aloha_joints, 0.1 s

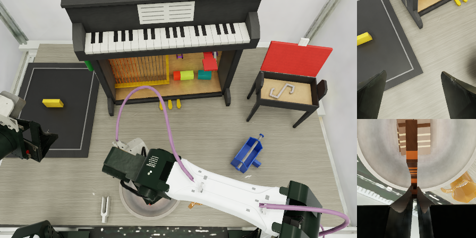R joints 68 100 85 -64 6 32, 126 6 131, 17 14 -98, 58 -81 -2, 8. L joints 16 49 55 -42 34 22, 259 289 247, 79 -35 -50, -41 -91 0, 80. Camera 12 -44 826, 43 -2 -90, 0 -100 2
[0.271, 0.858, 0.961, -0.736, 0.591, 0.386, 0.91, 1.187, 1.747, 1.489, -1.120, 0.113, 0.555, 0.09]

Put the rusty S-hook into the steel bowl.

[0.271, 0.858, 0.961, -0.736, 0.591, 0.386, 0.91, 1.186, 1.796, 1.521, -1.155, 0.101, 0.573, 0.00]
